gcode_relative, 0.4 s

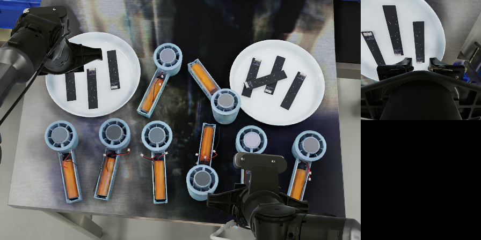R 133 -120 74, 42 -1 -91, 8 100 3, 19. L 400 242 49, 27 7 -96, -12 99 4, 32. Camera -20 13 859, 35 -1 -94, 0 -100 1

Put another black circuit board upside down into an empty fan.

T1 G91 G1 X0.0 Y0.1 Z-0.5 A-0.2 B-0.3 C0.3 S16.5
T2 G91 G1 X0.3 Y0.1 Z0.0 A-0.2 B0.1 C0.3 S30.6
